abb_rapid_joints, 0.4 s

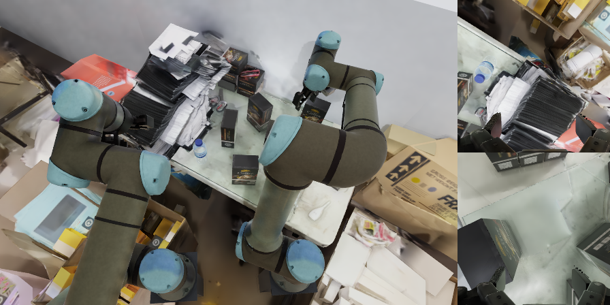R joints 65 -72 89 -107 -90 -56, 607 -340 191, 0 0 -100, -53 85 0, 80. L joints 74 -126 113 -103 -82 -14, 370 279 409, 46 2 -89, -1 100 2, 87. Camera -103 23 1041, 50 -3 -86, -6 -100 0
T_ROB_R: MoveAbsJ [65.5,-72.0,88.8,-107.5,-90.2,-55.6], vmax, fine, tool0;
T_ROB_R: g_MoveTo 79.8;
T_ROB_L: MoveAbsJ [73.5,-126.4,112.7,-102.8,-82.0,-14.0], vmax, fine, tool0;
T_ROB_L: g_MoveTo 87.3;

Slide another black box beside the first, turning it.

T_ROB_R: MoveAbsJ [69.9,-78.1,97.0,-109.6,-90.3,-29.5], vmax, fine, tool0;
T_ROB_R: g_MoveTo 80.2;
